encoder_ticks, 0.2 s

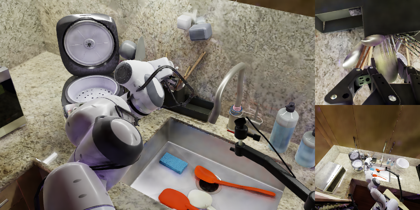R joints 3 76 -55 -61 18 168 51, 820 -460 327, 48 -71 -51, 86 50 10, 42. Camera -112 13 1004, 72 -32 -62, -41 -91 0
2086,2915,1418,1350,2251,3965,2630,42

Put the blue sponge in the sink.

2047,2902,1455,1403,2251,3904,2604,2
